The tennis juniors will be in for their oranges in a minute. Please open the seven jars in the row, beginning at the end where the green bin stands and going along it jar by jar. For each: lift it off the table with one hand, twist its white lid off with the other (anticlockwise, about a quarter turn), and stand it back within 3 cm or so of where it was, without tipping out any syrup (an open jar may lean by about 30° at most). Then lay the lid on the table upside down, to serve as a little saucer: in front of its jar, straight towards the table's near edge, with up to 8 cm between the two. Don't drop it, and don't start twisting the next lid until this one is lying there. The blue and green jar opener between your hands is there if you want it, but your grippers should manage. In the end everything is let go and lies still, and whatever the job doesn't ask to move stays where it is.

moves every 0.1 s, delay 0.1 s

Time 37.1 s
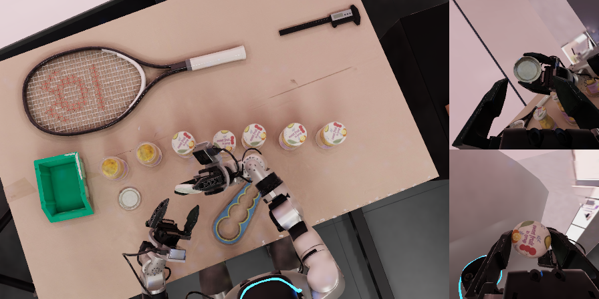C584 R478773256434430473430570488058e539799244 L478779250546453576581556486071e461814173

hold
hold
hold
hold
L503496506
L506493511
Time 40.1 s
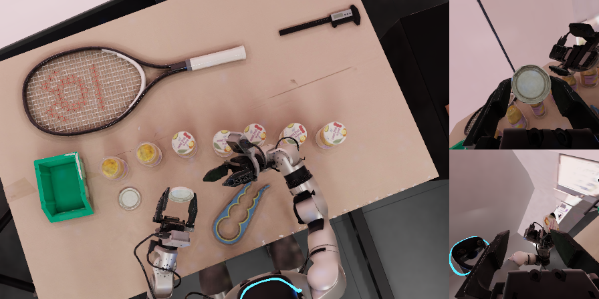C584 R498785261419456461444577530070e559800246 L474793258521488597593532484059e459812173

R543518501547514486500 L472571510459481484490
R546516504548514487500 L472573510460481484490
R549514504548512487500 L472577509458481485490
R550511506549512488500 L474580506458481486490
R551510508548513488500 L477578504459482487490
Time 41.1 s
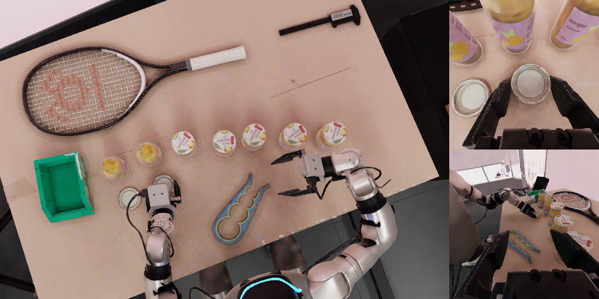C584 R532797264407530481483507598070e593792232 L458845263490567573599499514059e461814190

R507495504506503500500 L498507500500500501521
R502496502 L499501500500500500515
R504498503
R504498503
R504498503
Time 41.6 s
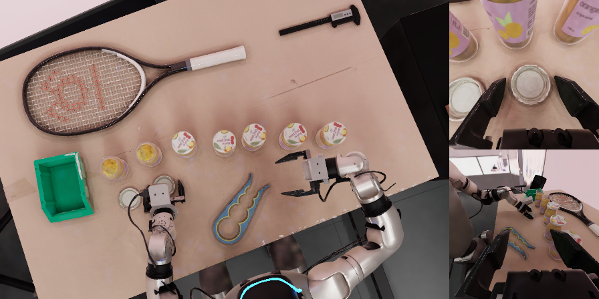C584 R533797264407532484483502599070e595790230 L458847263490567573599499514078e462815189

R503498503
R502499503
R502500502
hold
hold
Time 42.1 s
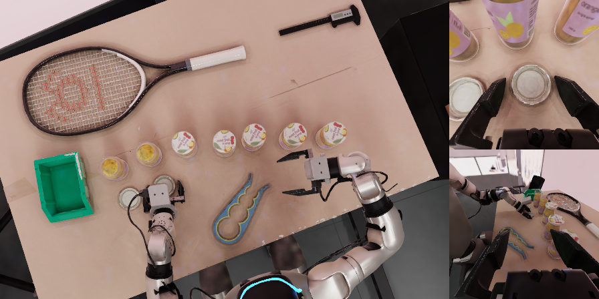C584 R534796265406531485485502599070e595790230 L458847263490567573599499514078e462815190

hold
hold
L500489500
L500478500
L504467503503500500500
L507463505507501501500
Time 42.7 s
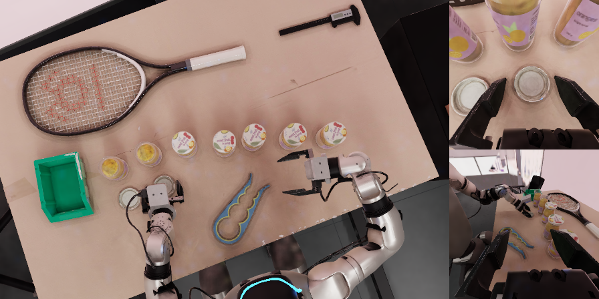C584 R534796265406531485485502599070e595790230 L458842263489567573599500515078e462815189

L515472511516500502500
L523482517525500504500
L532488526533498506500
L538488530536498507500
L538488529534498507500
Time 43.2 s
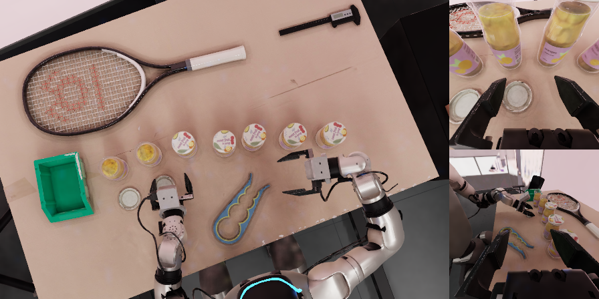C584 R534796265406531485485502599070e595790230 L467835271484539591598498518078e468819187

L531491523530498508500
L525494516521499506500
L519496510515500505500
L512496505508501503500
L509496503505502501500
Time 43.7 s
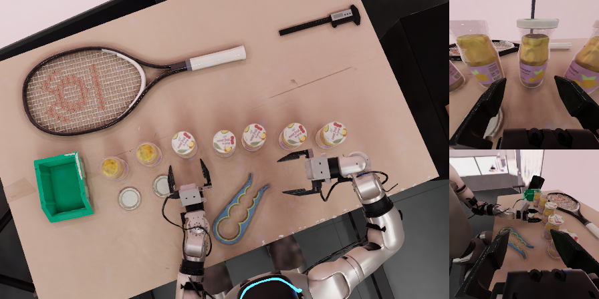C584 R534796265406531485485502599070e595790230 L475834277479510597598500522078e478824188

L508496502
L508497502
L507497502
L508497502
L506497501
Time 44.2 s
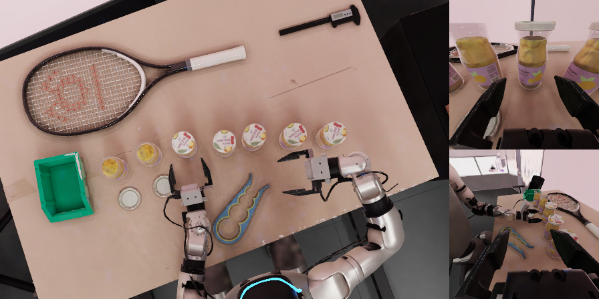C584 R534796265406531485485502599070e595790230 L475833278479508597598500521078e478824188

L504498500
L502498500
L501498500
hold
hold
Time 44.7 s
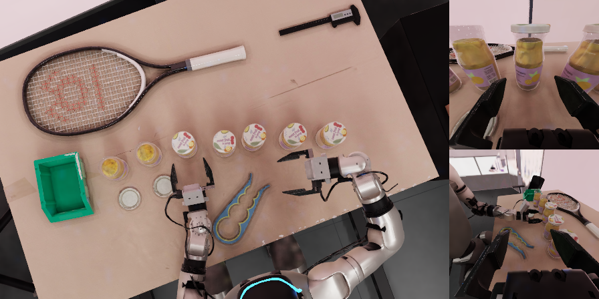C584 R534796265406531485485502599070e595790230 L476833278480508598598500520078e478824189

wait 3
L499501505
L498502510
L495504521
L491505528
L490506529
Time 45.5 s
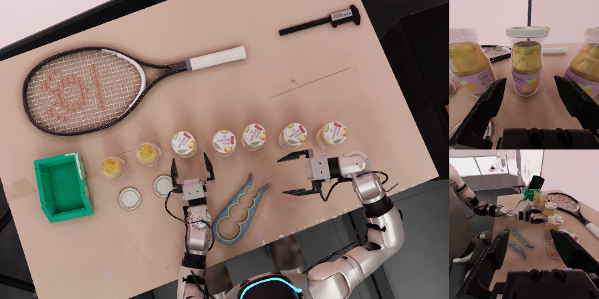C584 R534796265406531485485502599070e595790230 L476832284481506598598500519078e479823194

L490509525498498500500
L491507518
Re502493499 L492507512
Re502493499 L495504505499499499465
L497502502499499499465
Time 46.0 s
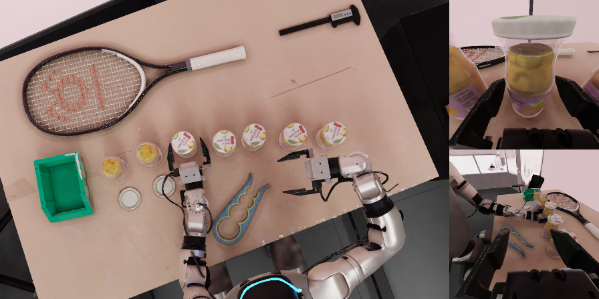C584 R535796265406532486485501599070e595789230 L474834292480508598598500520066e480820203

L498500501500500499478
L499499501500500500484
R492502496499503499500 L499490500500500500484
R485504493499506498500 L500481499500500500484
R469509482500510494500 L505470490501502499490
